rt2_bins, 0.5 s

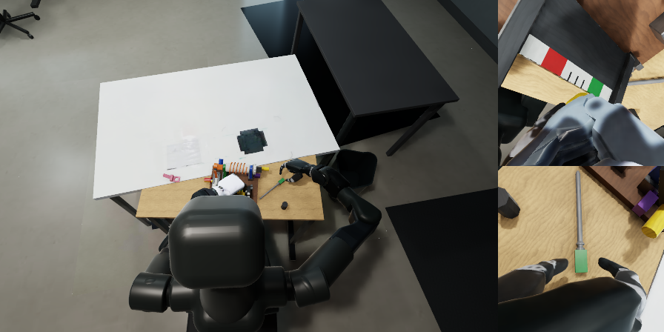R 480 -238 61, -25 45 -86, 81 59 8, 33, tips -22 104 165, -24 157 181, -27 98 112, -46 102 113, -63 103 107. L 390 -31 81, -24 -43 -87, 63 -75 20, 29, tips 47 109 158, 49 162 162, 42 111 103, 62 113 95, 77 117 89. Camera -27 -37 1125, 47 -3 -88, -4 -100 2

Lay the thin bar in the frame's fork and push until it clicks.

0 127 128 108 118 133 131 148 128 128 128 128 128 128 128 128 128 128 128 128 128 128 128 128 128 128 128 128 128 255 128 128 128 128 128 128 128 128 128 128 128 128 128 128 128
